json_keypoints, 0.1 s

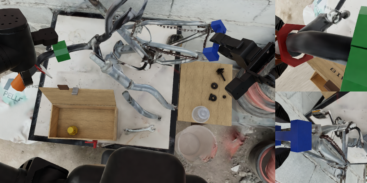R 497 -219 353, 57 49 -66, 26 66 70, 50. L 335 428 284, -34 21 -92, -77 -62 14, 47. Camera 155 13 1051, 22 2 -98, 9 -100 0
{"right": {"points": [429.5, -277.8, 433.2, 488.3, -242.5, 328.6, 506.6, -196.1, 378.2]}, "left": {"points": [376.0, 403.4, 393.9, 309.3, 407.5, 288.7, 361.3, 449.2, 279.0]}}

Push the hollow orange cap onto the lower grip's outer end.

{"right": {"points": [429.4, -277.7, 433.3, 488.1, -242.6, 328.5, 506.5, -195.7, 378.5]}, "left": {"points": [379.0, 400.7, 395.8, 329.7, 419.2, 287.4, 347.1, 433.1, 284.2]}}
